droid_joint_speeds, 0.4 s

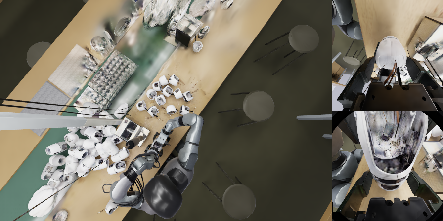R joints -57 -77 92 -12 40 -28 32, 152 -65 63, -8 86 -50, 100 8 -2, 69. L joints -127 33 -96 -24 38 -47 -31, 150 -46 134, 3 -29 -96, 98 21 -3, 67. Camera 202 -209 997, 5 -7 -100, -79 -61 0

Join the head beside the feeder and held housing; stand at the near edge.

[0.00, 0.00, -0.01, 0.00, 0.00, 0.00, 0.00, 0.66, 0.10, -0.09, -0.01, 0.00, 0.36, -0.04, 0.14, 0.67]
